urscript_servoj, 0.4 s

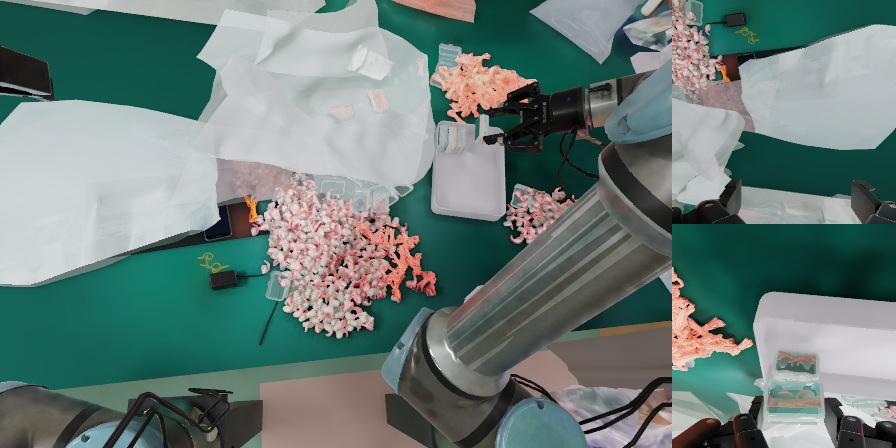R joints 46 -63 105 -98 -46 -141, 553 -347 84, 19 77 -61, -98 17 -10, 54. L joints 72 -127 112 -103 -81 -16, 373 313 432, 48 1 -88, -1 100 1, 88. Camera 90 11 771, 36 -5 -93, -5 -100 4
servoj([0.7985, -1.1052, 1.8250, -1.7116, -0.8098, -2.4585]) # right
rq_move(99) # right
servoj([1.2603, -2.2084, 1.9544, -1.7898, -1.4105, -0.2816]) # left
rq_move(0) # left

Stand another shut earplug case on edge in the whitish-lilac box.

servoj([0.7958, -1.0995, 1.8347, -1.7133, -0.8010, -2.4725]) # right
rq_move(216) # right
